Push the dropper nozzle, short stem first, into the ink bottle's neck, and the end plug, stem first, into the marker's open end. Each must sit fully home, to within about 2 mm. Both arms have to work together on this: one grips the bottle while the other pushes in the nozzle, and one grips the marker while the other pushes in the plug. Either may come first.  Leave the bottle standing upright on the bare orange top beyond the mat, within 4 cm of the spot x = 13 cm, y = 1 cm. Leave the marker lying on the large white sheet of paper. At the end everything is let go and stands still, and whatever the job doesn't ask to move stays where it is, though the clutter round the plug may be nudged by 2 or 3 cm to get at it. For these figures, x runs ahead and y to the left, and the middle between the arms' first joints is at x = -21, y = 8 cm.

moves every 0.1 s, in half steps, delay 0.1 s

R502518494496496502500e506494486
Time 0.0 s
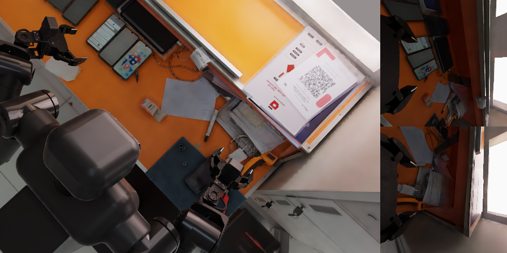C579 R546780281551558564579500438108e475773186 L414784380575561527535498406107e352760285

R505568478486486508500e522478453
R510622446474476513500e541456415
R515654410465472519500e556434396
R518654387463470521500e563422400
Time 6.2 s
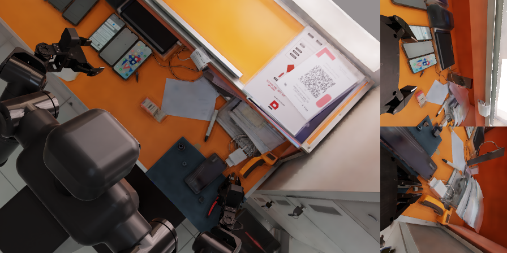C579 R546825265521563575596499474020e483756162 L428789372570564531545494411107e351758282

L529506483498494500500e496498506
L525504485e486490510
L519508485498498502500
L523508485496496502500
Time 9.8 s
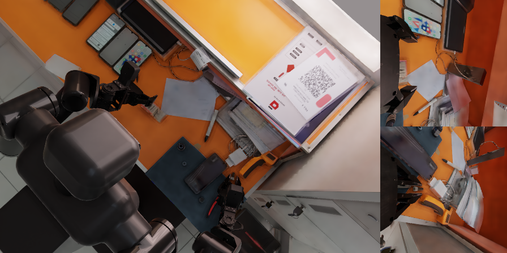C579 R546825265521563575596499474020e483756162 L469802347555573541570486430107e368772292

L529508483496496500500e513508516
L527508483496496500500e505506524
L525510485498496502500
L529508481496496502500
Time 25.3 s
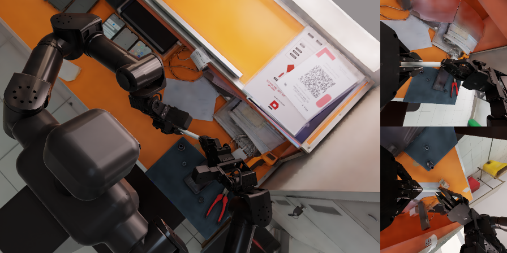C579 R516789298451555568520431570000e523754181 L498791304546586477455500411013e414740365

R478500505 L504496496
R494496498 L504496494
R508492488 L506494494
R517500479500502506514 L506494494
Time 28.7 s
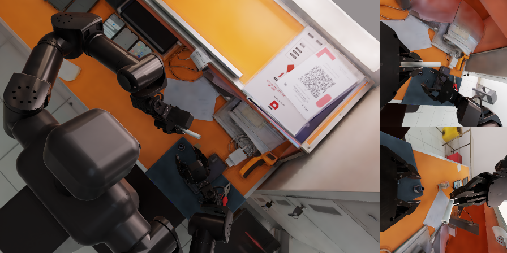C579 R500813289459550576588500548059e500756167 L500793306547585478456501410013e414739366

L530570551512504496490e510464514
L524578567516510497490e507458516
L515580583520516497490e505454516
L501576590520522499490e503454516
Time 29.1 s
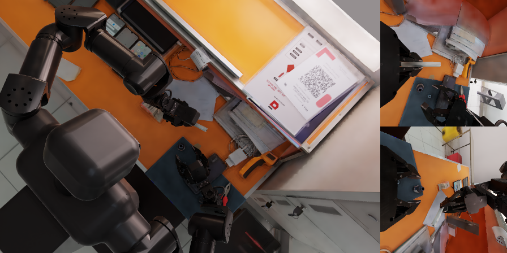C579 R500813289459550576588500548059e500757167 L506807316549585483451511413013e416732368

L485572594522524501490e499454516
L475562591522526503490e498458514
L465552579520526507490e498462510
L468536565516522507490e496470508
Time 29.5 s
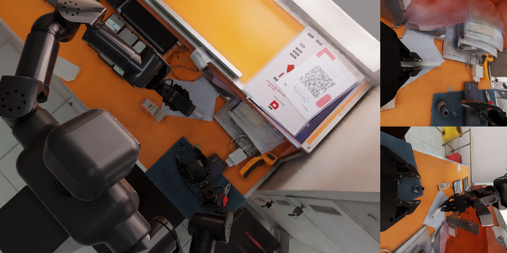C579 R500813289459550576588500548059e500757167 L504821334546588487436522426013e416724371

L477520541510514504490e498482506
L489508518504504502490e498492502
hold
hold
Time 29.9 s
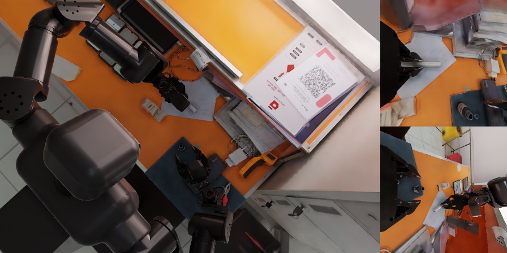C579 R500813289459550576588500548059e500757167 L499825341542590488430524433013e416721372

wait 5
L502498500500500500514
L502498500500500500506
hold
hold
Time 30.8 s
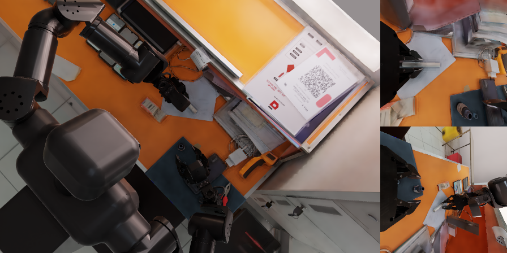C579 R500813289459550576588500548059e500757167 L500824341542590488430524433020e416720372

hold
hold
hold
L500488500500500500511
L500478500500500500511
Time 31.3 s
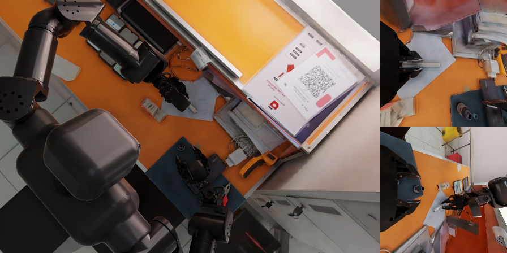C579 R500813289459550576588500548059e500757167 L500824341542590488430524433020e415720372

L494460502498502500517
L484452503498502500511
L464444513500500498520
L445442516500500498515
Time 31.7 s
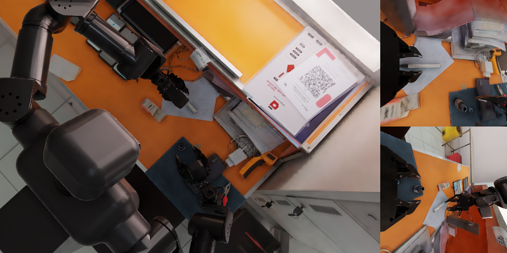C579 R500813289459550576588500548059e500757167 L498816342542590488430524433039e412716373

L460466513500500500510
L486490502
L496502496
L496502496
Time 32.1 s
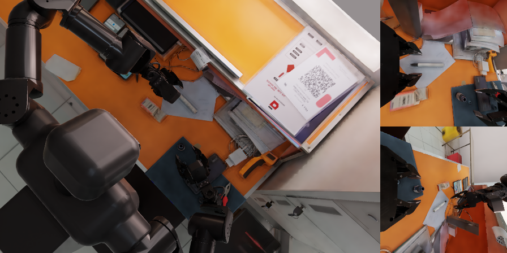C579 R500813289459550576588500548059e500757167 L492810344543589488430525433051e404712375

L496502496
L496502496
hold
hold
hold
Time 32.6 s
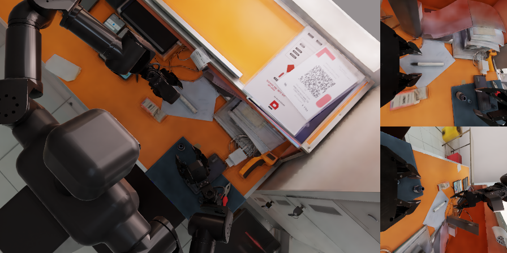C579 R500813289459550576588500548059e500757167 L492811344543590488430524433051e404711375

hold
L498502504502502500500e500498500
L490506510504508502500e498494500
L478514513506518504500e494490502
L463520523510526508500e490486502
L445528532514532512500e488482502
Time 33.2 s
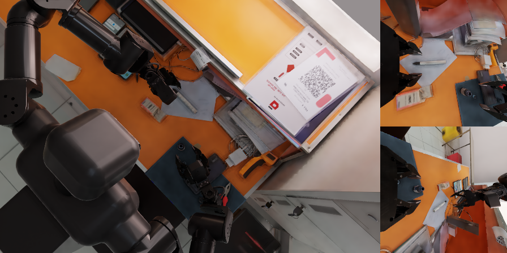C579 R500813289459550576588500548059e500757167 L489813345540591487423525442051e403710375

L431530538517536517500e486478502
L414532543517538523500e482476501
L404530545517540525500e482478499
L398528551519538527500e480478499
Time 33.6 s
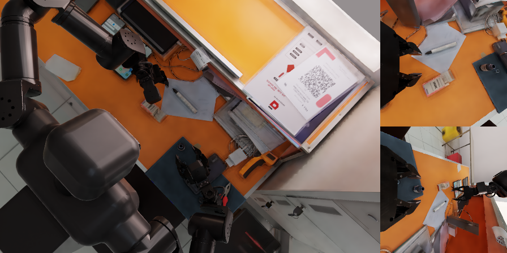C579 R500813289459550576588500548059e500757167 L474818352524596489407520469051e400706375

L398524549519534529500e482480499
L408518545515530527500e486484500
L427512535511522520500e488486500
L455506524508512512500e492492500
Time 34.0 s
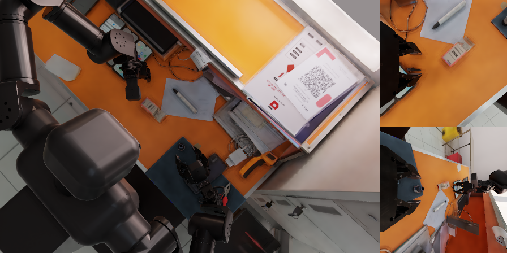C579 R500813289459550576588500548059e500757167 L455823361504600498400504494051e397703375

L482502509502504506500e496496500
L496500504
hold
hold
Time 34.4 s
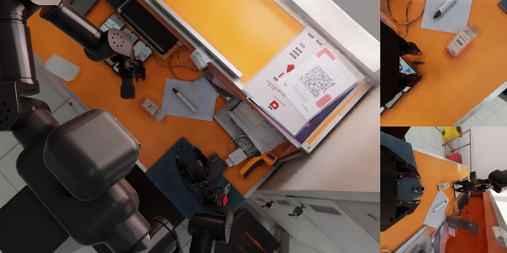C579 R500813289459550576588500548059e500757167 L451823363500600500400500497051e396702375

hold
R498506504 L502502504500500500484
R496510506 L504504504500502500484
R494512508 L504506504500502500471
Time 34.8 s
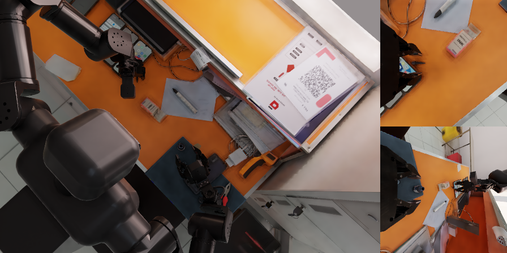C579 R500813289459550576588500547059e500757168 L451824363500600500400500497043e396702375

R494510508 L506506504500502498480
R496510510500500500495 L506510502500500498486
R496512510500500500495 L504516500500500500495
R496512510500500498494 L504518500
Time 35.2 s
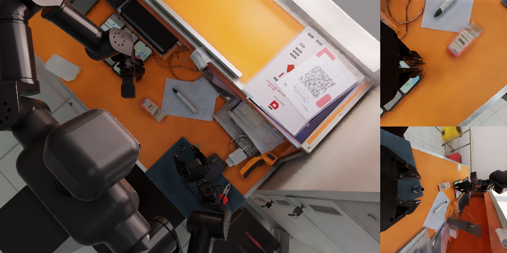C579 R499815290459549576588500547057e500759169 L451825364500600499400500498018e397703375

R496512508 L502518502
R496510510 L502512500
R496512510 L502508500
R496512510500500500495 L502502500500500498483
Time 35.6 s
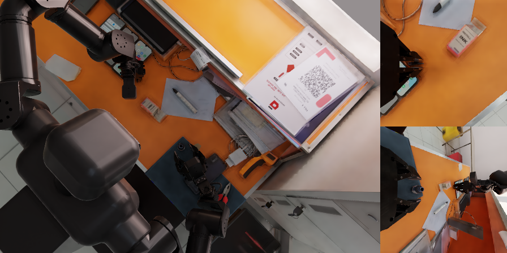C579 R498818292459550576588500548054e499760171 L451828364500600500400500498017e399704375

R496512508 L502500500500500498483
R496510508500500500495 L500500500500500500491
R494512508 L500500498500500500494
R496510508 L502488498500500500494
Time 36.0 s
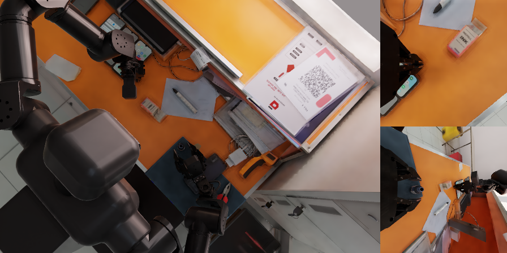C579 R497820293459550576588500548049e498762172 L452828364500600500400500498007e399704375

R498508508 L502476498500500500494
R498506506 L502470498
R498504504 L502474500
R498506504 L508478494490496496494
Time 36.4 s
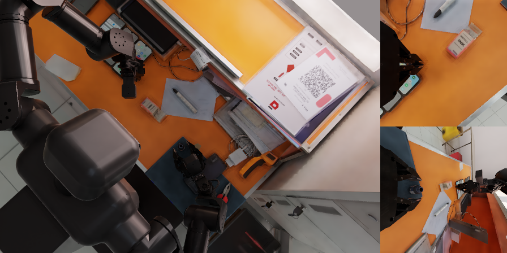C579 R496821294459550576588500548048e498763174 L452824364500600500400500498007e397703375

R500506506 L514480486480494491494
R498506504 L516482493480492489494
R498504504 L520482495480492489494
R498506504 L520480491478492489494
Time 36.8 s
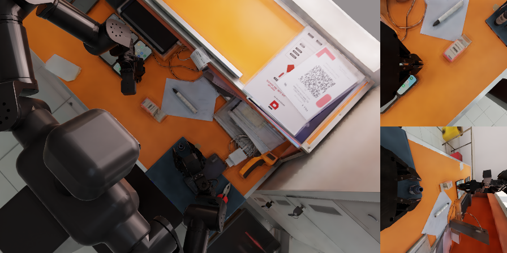C579 R496822295459550576588500548048e498764174 L454821360505599487400504494007e393702375

R500504504 L520482491480492489494
R500502502500500498482 L518484491480492489494
R500500502500500498482 L520484489478492489494
R500500502500500500487 L518484491480492489494
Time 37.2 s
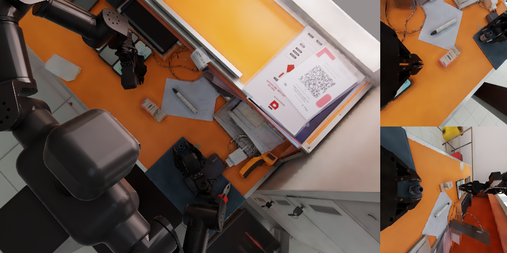C579 R496823295459550576588500548039e498764175 L457817357513595472401510488007e389703374

R500500500500500500482 L518484489480490489494
R500500500500500500484 L518482487478490489494
R500500500500500500489 L516484491480492491494
R500500500500500500476 L516486491478492491494
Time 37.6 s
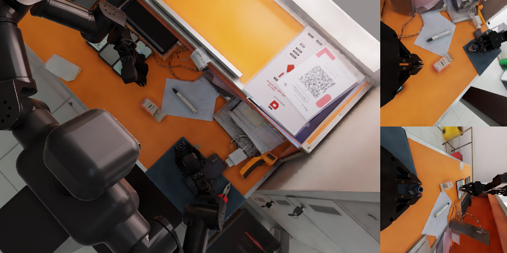C579 R496823296459550576588500548025e498764175 L461814354522588459403514480007e388705374

R500500500500500500476 L518484487476492489494
R500500500500500500476 L516486491480492489494
L516486489480492489494
L518484487478492489494
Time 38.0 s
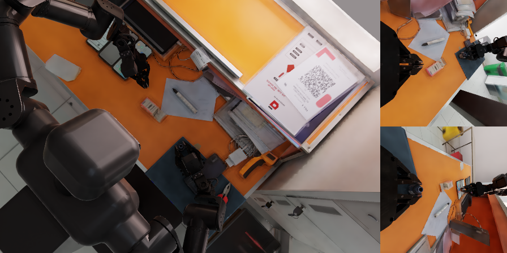C579 R496823296459550576588500548025e498764175 L464810351530579447405517473007e388708374

L516486489480492491494
R500498500 L516486489480492491494
R500494500 L518484487476492489494
R500494500 L516486487478494491494
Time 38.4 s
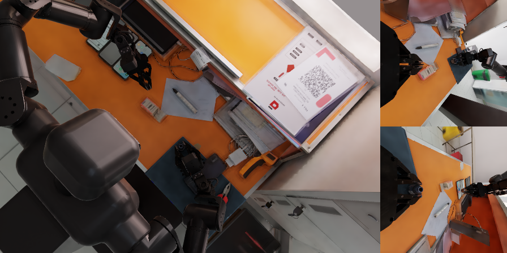C579 R496823296459550576588500548025e498764175 L468806348538567437409519464007e389712374

R501482516 L523480481476492491494
R501470532 L531470471470490487494
R498458544 L533466467469490485494
R497460542 L533468467468490487494
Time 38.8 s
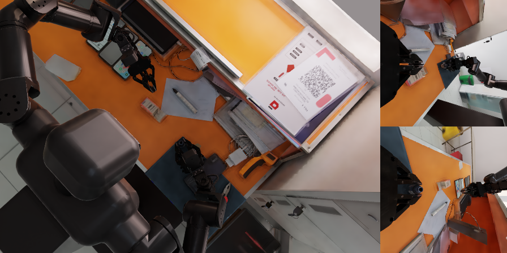C579 R496819299459550576588500547025e498765177 L473801343548550428413518455007e391716373

R499460542 L535466467468488487494
R497460542 L533468465468490487494
R497458542 L533468465467490485494
R497460542 L533466463467490485494
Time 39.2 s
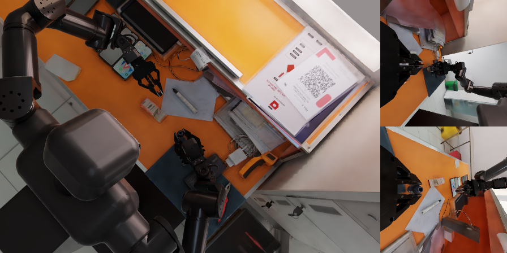C579 R496812307459550576588500547025e500768182 L481793336558527423419515444007e394723372

R498460544 L531468463468490487494
R498460544 L535466465468490487494
R499458542 L535464465467490485494
R499460542 L533464465467488485494
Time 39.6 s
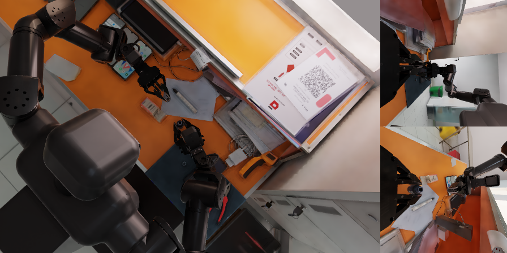C579 R495805315459550576588501547025e501770189 L488786329566503425425509435007e398730370

R499460542 L533466465466488487494
R498460544 L533464463466490487494
R499472528 L519478475480496491494
R500486510 L506494490494498496494
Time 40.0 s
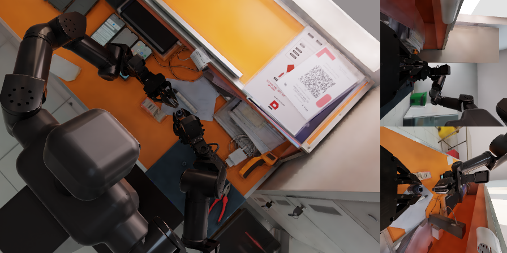C579 R495798323459550576588500547025e503773196 L494779323570481431430500429007e402738367

hold
hold
hold
hold
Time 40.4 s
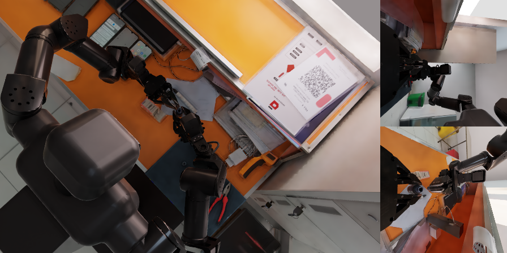C579 R495797323459550576588500548025e503773197 L495778322570479432431500428007e403739367

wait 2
R498498504 L500502500
R496496506 L500506500
R492492508 L500508500
R492492508 L500506500
R496494506 L500504500
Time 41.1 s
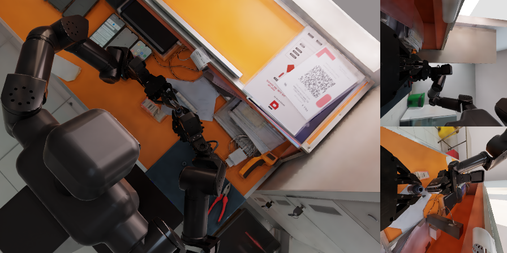C579 R494797324459550576588500548025e503773198 L495779323571479432431500428007e403740366

R498494504 L500506500
R500494502 L498508500
R500494502 L498506500
R500494502 L500506500
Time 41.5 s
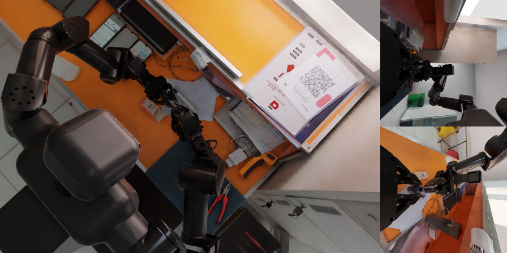C579 R494796324459550576588500548025e503773198 L495781323571479432431500428007e403741366

R500492502 L500506500
R500492502 L500506500
R500492502 L500506500
R500490502 L500508500
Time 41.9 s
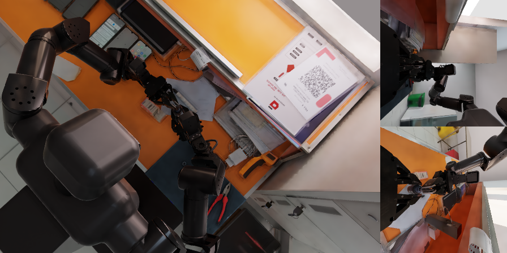C579 R494795324459550576588500547025e503773199 L495781322570479432431501428007e404742365

R500490502 L500510502
R500488504 L500510502
R500486504 L500512502
R500486504 L498512502
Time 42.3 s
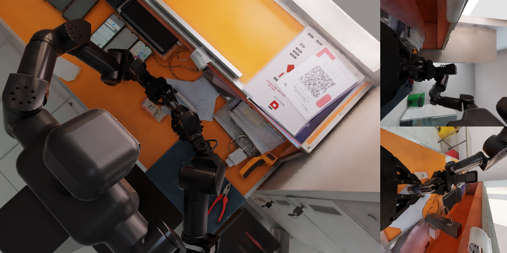C579 R494794324459551576588500547025e504773199 L495782322570478432431501428007e404743365

R498490502 L498510502
R498490504 L498508502
R498490504 L498508502
R498490504 L498508502
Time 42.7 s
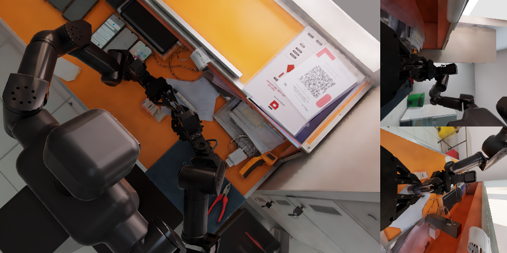C579 R494794324459551576588501547025e504773199 L495783322570478432431501428007e404744364

R498490504 L500508504
R498490504 L500508504
R498490504 L498510502e490504498
R498492502 L498510502e490504498
R498494502 L498512502
R498496502 L498514502
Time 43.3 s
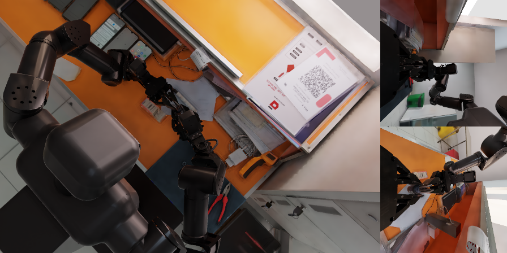C579 R494793324459550576588500547025e504773199 L495782322570477432431502428007e404744364

R498496502 L498514502
L498514502
L498510500500500506514
L498504500500500506512
L498498502500500504525
R502504498 L494496498500502504518
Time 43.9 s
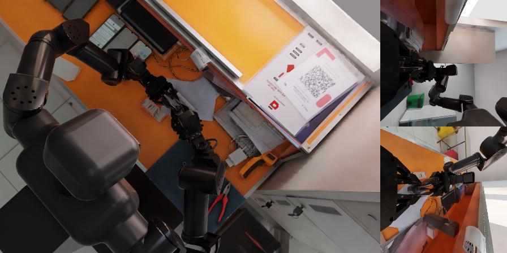C579 R493792325458549576588500548025e504773199 L495781323571478433431501427019e402743365

R504508496 L469472521502502504528
R506514494494502498490 L448442548500500502519
R506514494 L463458539500500500512
R502508498 L488484508
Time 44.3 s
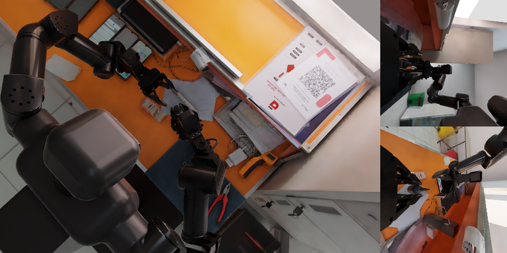C579 R493792325459550576588500548025e504773199 L489775328571479432431500428048e396737368

R502504498 L498498494
R500504498
hold
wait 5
R516520487
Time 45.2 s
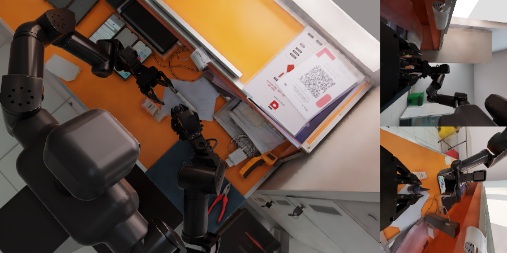C579 R494793325459551576588500547025e504773199 L488774329570479432430500428049e395735368

R533540471
R545552462
R543552461
R543552463
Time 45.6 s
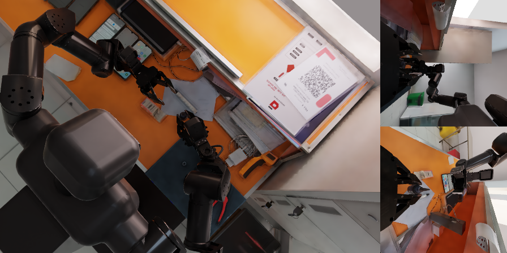C579 R499800319459550576588499548025e505771194 L488774329570479432430500428049e395735368

R543552463
R545550462
R545552462500500502490
R543550463
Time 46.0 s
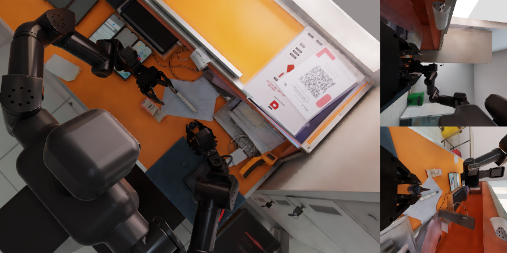C579 R508810312459550576588499548025e505769188 L488774329570479432430500428049e395735368

R535552471
R527552479
R512540488
R504528496
